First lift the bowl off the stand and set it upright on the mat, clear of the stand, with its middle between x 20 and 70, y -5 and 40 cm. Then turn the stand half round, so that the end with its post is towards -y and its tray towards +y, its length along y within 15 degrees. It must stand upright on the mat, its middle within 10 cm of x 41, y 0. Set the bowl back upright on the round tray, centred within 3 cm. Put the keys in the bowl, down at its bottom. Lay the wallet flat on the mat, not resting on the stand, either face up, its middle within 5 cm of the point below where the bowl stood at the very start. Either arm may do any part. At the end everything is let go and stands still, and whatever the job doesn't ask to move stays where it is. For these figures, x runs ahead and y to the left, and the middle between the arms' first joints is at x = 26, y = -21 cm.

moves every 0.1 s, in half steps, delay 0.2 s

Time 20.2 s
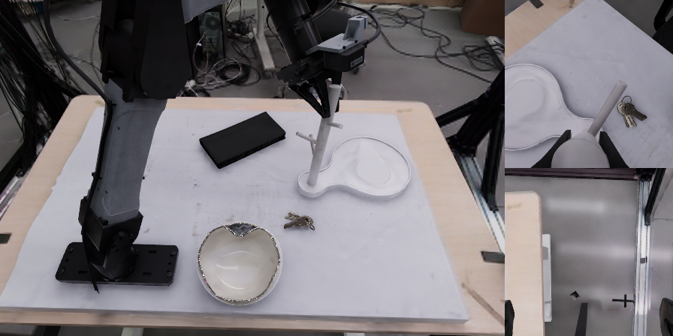C551 R654560371504588548600498495098 L532585351544574449425498433019

L497376505513462464490
L487374506514454461490
L483392511516448461490
L487408518518448463490
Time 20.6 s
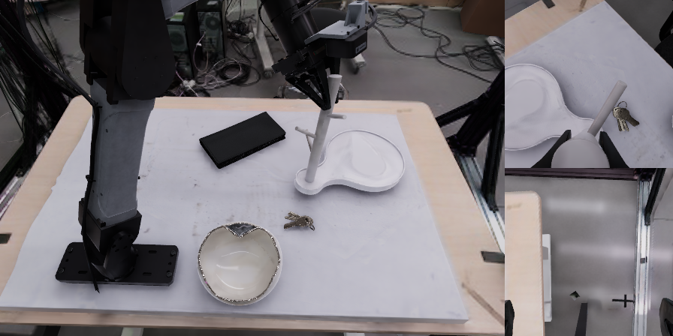C551 R654560371504588548600498495098 L530580350550574454435497424019

L492422524519446465490
L494426529521446464490
L497426531523446464490
L497420533526446461490
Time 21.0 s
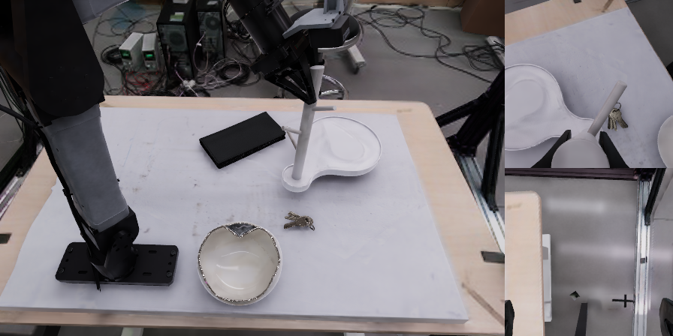C551 R654560371504588548600498495098 L522576349560574470458497409019

L497414535528446461490
L500412538530444461490
L500410540530444461490
L499412543530442461490
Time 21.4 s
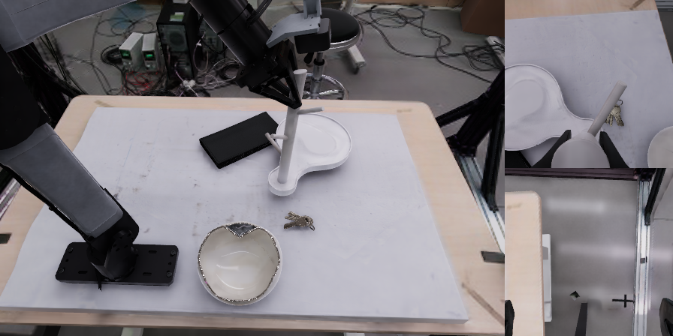C551 R654560371504588548600498495098 L516577349564575487485496401019

L498410541530442461490
L499410543531440463490
L497408545531438463490
L497408547533436463490
